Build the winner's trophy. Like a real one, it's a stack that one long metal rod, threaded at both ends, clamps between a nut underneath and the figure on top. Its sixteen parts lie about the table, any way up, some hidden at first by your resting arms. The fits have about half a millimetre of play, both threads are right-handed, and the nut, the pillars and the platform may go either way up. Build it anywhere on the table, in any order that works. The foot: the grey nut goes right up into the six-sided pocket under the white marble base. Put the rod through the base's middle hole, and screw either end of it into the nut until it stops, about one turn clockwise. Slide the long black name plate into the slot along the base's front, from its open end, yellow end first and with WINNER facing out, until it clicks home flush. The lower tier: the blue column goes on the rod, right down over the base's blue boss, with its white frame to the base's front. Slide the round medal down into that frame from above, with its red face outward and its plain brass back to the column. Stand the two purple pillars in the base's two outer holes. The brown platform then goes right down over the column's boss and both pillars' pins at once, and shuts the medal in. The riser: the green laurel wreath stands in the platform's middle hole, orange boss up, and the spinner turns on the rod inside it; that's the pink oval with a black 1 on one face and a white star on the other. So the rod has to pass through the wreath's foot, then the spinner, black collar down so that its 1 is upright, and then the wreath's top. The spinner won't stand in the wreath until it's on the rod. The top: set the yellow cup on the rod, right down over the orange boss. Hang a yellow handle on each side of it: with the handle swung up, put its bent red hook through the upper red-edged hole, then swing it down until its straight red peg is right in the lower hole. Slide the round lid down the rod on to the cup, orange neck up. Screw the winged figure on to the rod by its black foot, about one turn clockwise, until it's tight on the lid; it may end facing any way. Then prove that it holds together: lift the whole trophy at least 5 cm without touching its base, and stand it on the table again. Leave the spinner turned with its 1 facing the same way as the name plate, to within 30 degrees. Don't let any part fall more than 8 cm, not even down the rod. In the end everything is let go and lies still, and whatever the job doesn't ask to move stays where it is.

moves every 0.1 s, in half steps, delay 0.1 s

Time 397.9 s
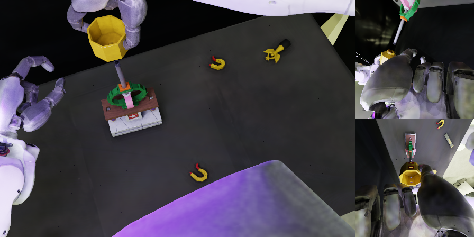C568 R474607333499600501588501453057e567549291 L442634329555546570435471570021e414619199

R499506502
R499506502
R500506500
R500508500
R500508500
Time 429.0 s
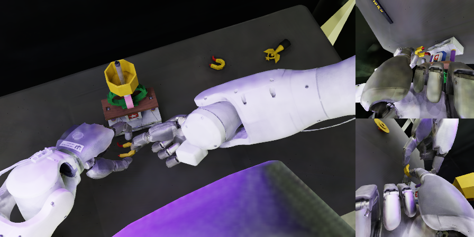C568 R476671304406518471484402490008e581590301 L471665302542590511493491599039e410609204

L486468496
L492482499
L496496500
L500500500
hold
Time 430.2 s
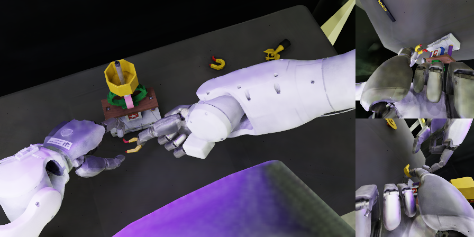C568 R480669307412528462481405473008e581584301 L469662301542590511493491599039e408607202

R519490515519484491495
R517492512516486494495
R517492512516484494495
R519492515519482493495
R518492515518486495495
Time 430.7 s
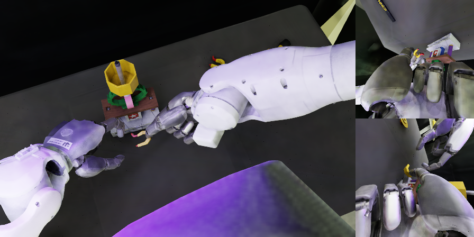C568 R485667312421542455481414453008e581577301 L469662301542590511493491599039e408607202

R518492515517486492495
R519490515519484491495
R516492514516486494495
R518494515516484494495
R519492515519482493495
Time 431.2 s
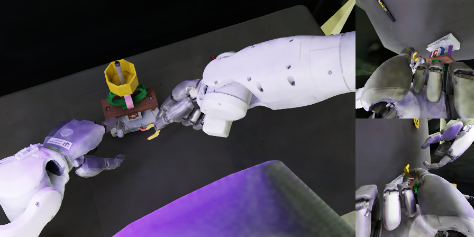C568 R490665315430553453483423439008e581572300 L469662301542590511493491599039e408607202

R516490514518486495495
R516490514519486493495
R519490517519484491495
R516492514516486494495
R514484517520484494495
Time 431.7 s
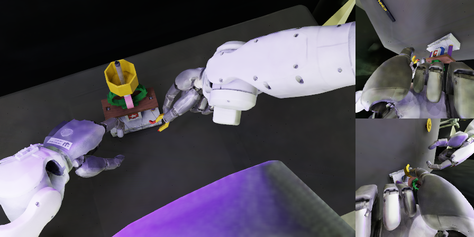C568 R494663320440565454488435425008e580565298 L469662301542590511493491599039e408607202

R514476522526478492495e490462489
R506466525529478494495
R499460526529480494495
R496456529529480494495
R497456527531480494495
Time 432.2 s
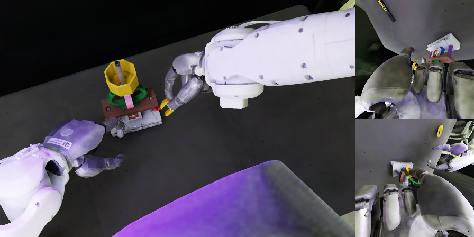C568 R496652327454581464502461408008e578556295 L469662301542590511493491599039e408607202

R497454527530480496495
R496454529530480496495
R494454528530480496495
R495454526528480495495
R488456525529480494495
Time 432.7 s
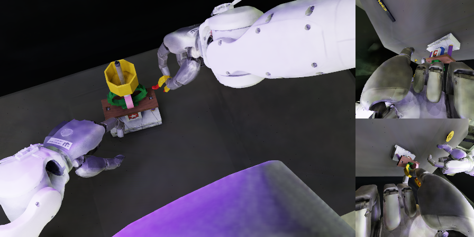C568 R495641334462590479517484403008e576548291 L469662301542590511493491599039e408607202

R482458525531480494495
R485474513519488498495
R492492503506496501495
R494498499
R494498499503500499495
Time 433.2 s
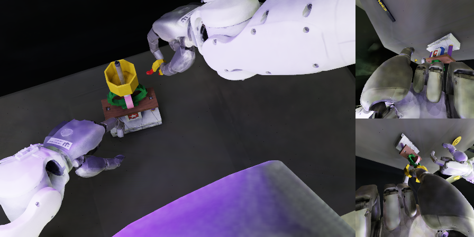C568 R491636337466593489526498403008e574545289 L469662301542590511493491599039e408607202

R493498501
R493498501503498499495
R493498501
R494498499
R494498499503498499495
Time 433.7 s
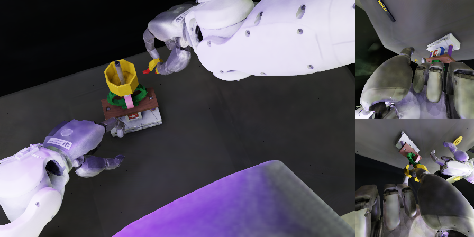C568 R490635337466594490527499404008e572544289 L469662301542590511493491599039e408607202

R494498499
R493498501
hold
hold
hold
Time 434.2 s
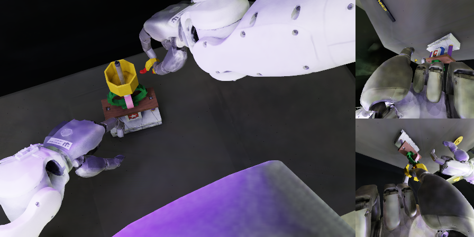C568 R489635337467594491527501404008e571544288 L469662301542590511493491599039e408607202

hold
R498500499502502501495
R495500498504504502495
R493500497505506502495
R495500498
R496498500
R494498499
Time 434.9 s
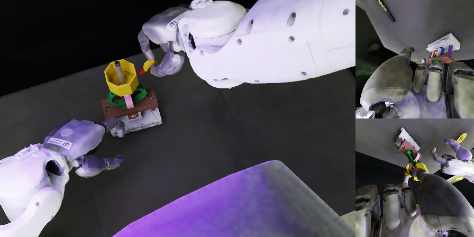C568 R487635336466594494524503403008e570544288 L469662301542590511493491599039e408607202

R496500498
R496500498
R494498499
R496500500
R496500498
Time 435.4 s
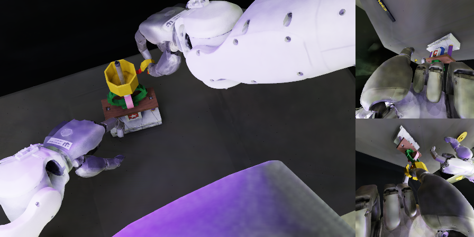C568 R486635336465594495524503403008e569544288 L469662301542590511493491599039e408607202

R495500498
R496498498
R496500498
R495500498
hold
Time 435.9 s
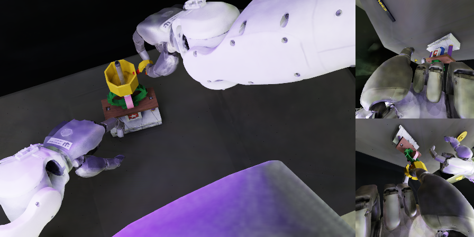C568 R485635335465594494524503403008e569544288 L469662301542590511493491599039e408607202

hold
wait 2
R502500501498502504495
R502502501499502508495
R500502500499502508495
R503502499499502508495
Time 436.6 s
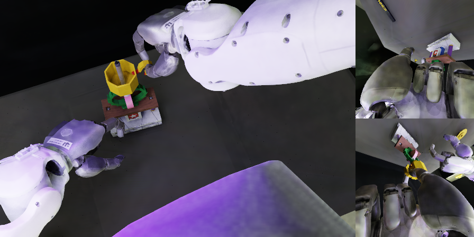C568 R485635335461592494523504403008e571546289 L469662301542590511493491599039e408607202

R503502499498502514495
R502504501496502518495
R502504501494500517495
R502504501494500517495
R504504502494500517495
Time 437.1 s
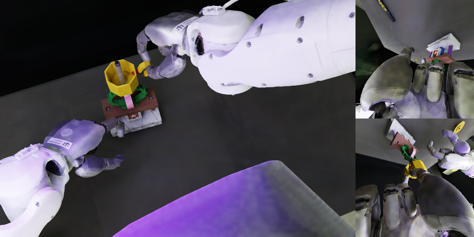C568 R486636336448585491522503402008e576550292 L469662301542590511493491599039e408607202

R504504502495500520495
R502504501495500520495
R503504499494500517495
R502504501494500517495
R502504501494500517495
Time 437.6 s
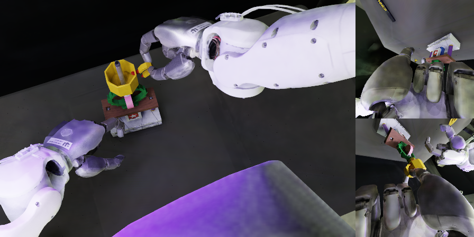C568 R486637335436576487522502402008e582555294 L469662301542590511493491599039e408607202

R502504501496500518495
R502504501496500518495
R504504502494500517495
R503504503494502517495
R501504503494502519495
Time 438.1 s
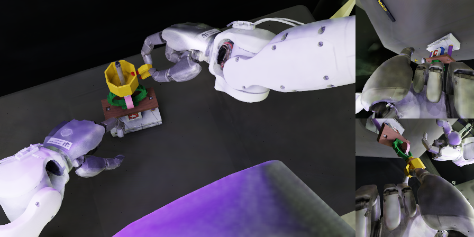C568 R486638336425564484522501402008e587562297 L469662301542590511493491599039e408607202

R500506500494500519495
R502506501496500518495
R502504501496500518495
R502504501495500515495
R501504503496502514495
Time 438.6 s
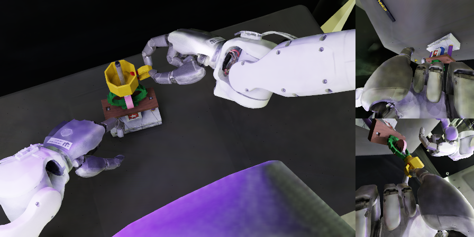C568 R486640335416550481522500402008e590570298 L469662301542590511493491599039e408607202

R501502503497502512495
R502504501497500512495
R502504501496500514495
R504504502496500514495
R504502502497500512495
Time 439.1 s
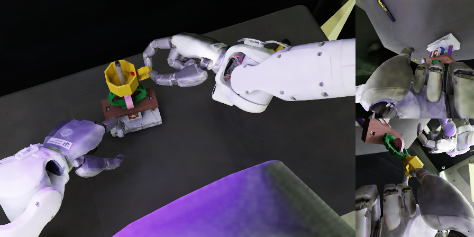C568 R486641335410539479522499403008e592577299 L469662301542590511493491599039e408607202

R501502503497502512495
R501504503496502514495
R502504501496500514495e514538498
R502504501497500512495e515540496
R502504501497500512495
